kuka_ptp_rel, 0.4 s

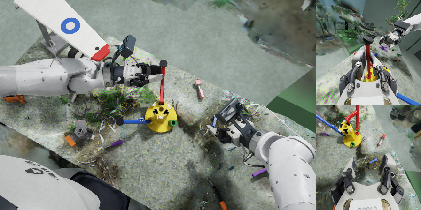R joints -154 45 106 -78 -18 -42 -28, 491 -245 120, 26 77 -58, 95 -32 -1, 74. L joints 43 -65 -9 -65 19 -28 24, 528 -30 147, 46 -88 8, -83 -40 38, 11. Camera 176 -213 956, 30 17 -94, 48 -88 0

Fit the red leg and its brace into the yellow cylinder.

R: GRIP(75.0)
L: PTP_REL {A1 0.34, A2 -0.86, A3 0.33, A4 1.62, A5 0.65, A6 -0.57, A7 0.99}
L: GRIP(0.0)
